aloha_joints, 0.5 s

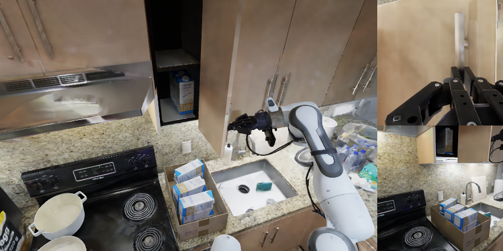R joints 65 -67 -66 -101 9 95 -69, 453 -153 664, 29 91 -31, -95 30 0, 13. Camera -253 157 1198, 81 -15 -57, -18 -98 -1
[1.129, -1.170, -1.145, -1.761, 0.156, 1.665, -1.212, 0.15]

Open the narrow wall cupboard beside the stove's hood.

[1.139, -1.148, -1.154, -1.728, 0.136, 1.662, -1.203, 0.00]
